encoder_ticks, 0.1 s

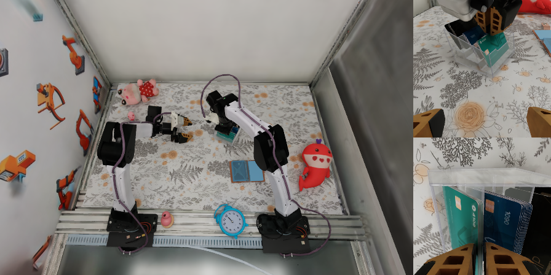R joints 32 132 116 -70 12 -31, 413 -89 68, 16 -14 -98, 87 -45 20, 6. L joints -9 123 68 2 69 51, 411 88 64, 9 -96 -27, -100 -10 2, 66. Camera -118 -12 946, 48 2 -87, 2 -100 -1
2413,3548,3368,1248,2183,1693,6,1947,3452,2822,2074,2837,2625,66

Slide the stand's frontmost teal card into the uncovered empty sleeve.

2419,3550,3350,1253,2187,1693,3,1947,3452,2822,2074,2837,2625,66
